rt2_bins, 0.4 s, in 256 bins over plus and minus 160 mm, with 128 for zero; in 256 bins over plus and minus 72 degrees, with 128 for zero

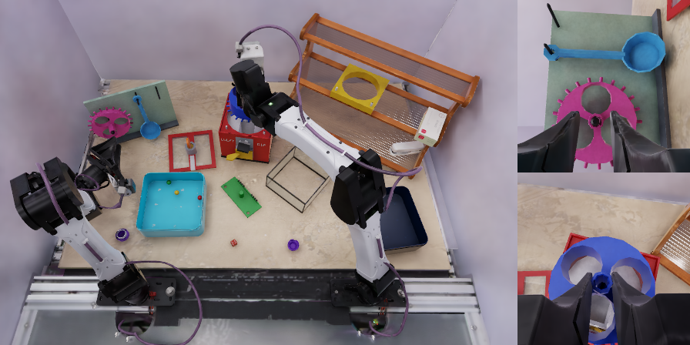R 502 21 248, 90 12 -42, 14 -99 1, 19. L 395 405 123, 80 -60 -4, -8 -3 -100, 31. Camera -155 3 963, 48 -2 -88, 0 -100 2

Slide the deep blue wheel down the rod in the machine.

0 127 128 128 128 128 129 255 128 128 128 128 128 128 170
